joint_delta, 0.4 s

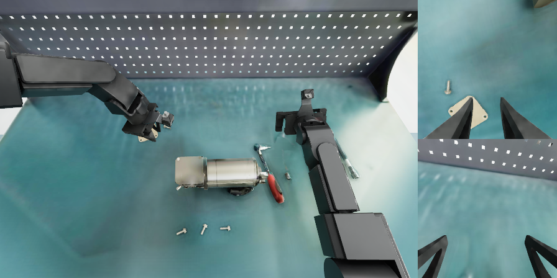R joints -6 8 1 -87 0 -1 35, 610 -265 75, 85 -9 -52, -2 -99 14, 99. L joints 76 -39 -113 81 39 -46 -24, 524 194 86, -4 -23 -97, -96 29 -3, 34. Torso joints 12. Base. Camera 217 26 578, 51 0 -86, -1 -100 0

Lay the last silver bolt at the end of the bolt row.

R500500500500500500500501 L480637505243393395651501 B500500498
